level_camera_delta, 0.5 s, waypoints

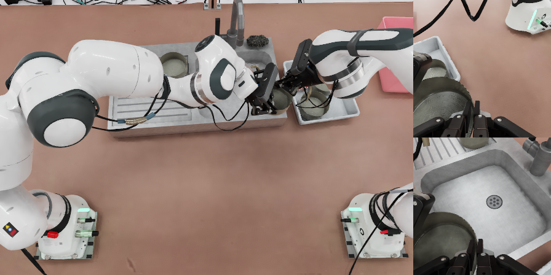R 252 861 539, -56 80 23, 37 -1 93, 9. L 221 862 435, 67 71 -22, -37 5 -93, 9. Camera 1037, -1 93 36, 100 1 0

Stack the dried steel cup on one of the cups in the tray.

R504500499499501500492 L500500500500500500532
